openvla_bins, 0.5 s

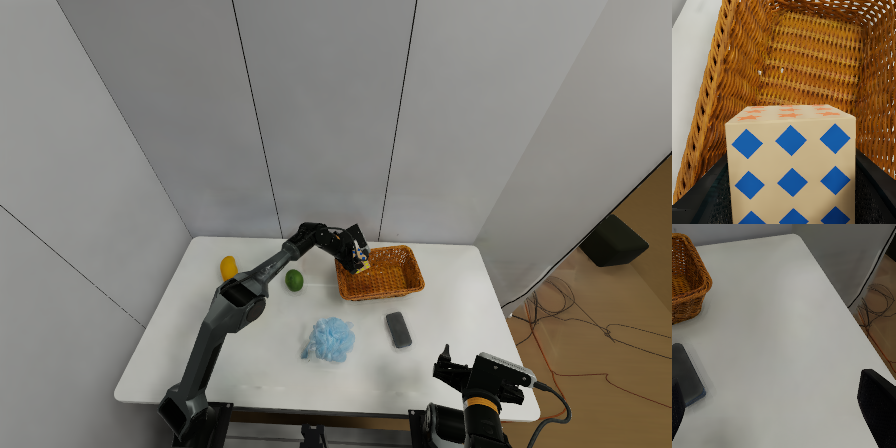R 303 299 628, 32 -27 91, 94 19 -28, 100. L 66 115 931, 57 41 72, 35 67 -66, 55. Camera 915, 0 -69 -73

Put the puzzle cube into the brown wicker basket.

128 128 128 128 128 128 255 135 128 130 130 132 130 36
